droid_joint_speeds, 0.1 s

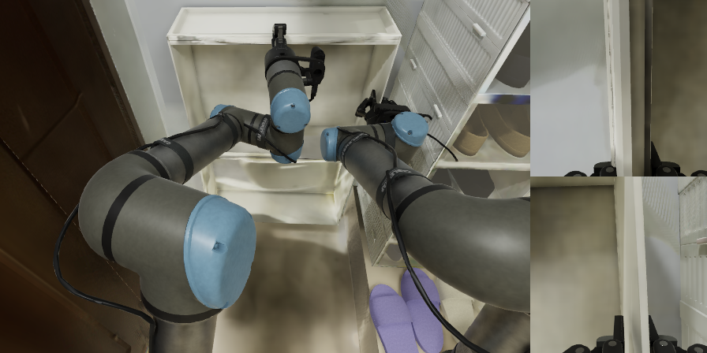R joints -82 -104 -102 -149 -79 180, 743 -332 598, 99 -6 12, -6 -100 -2, 18. L joints -110 -115 -86 24 117 91, 729 -30 774, 100 10 2, 2 1 -100, 21. Camera -60 -36 1140, 65 3 -76, 4 -100 0

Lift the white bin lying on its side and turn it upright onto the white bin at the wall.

[0.01, 0.01, 0.00, -0.01, 0.01, 0.01, 0.58, 0.00, 0.00, 0.01, -0.03, 0.01, 0.00, 0.28]
